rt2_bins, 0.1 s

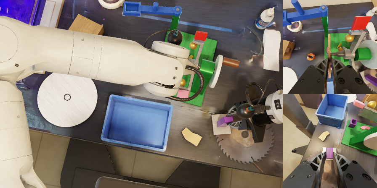R 303 -211 103, -13 49 -86, 97 26 0, 18. L 431 -19 164, 40 -4 -92, -10 -100 0, 6. Camera 107 1 1068, 23 4 -97, 18 -98 0

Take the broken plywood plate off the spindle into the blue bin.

0 129 141 128 129 126 124 255 127 139 129 128 129 127 255
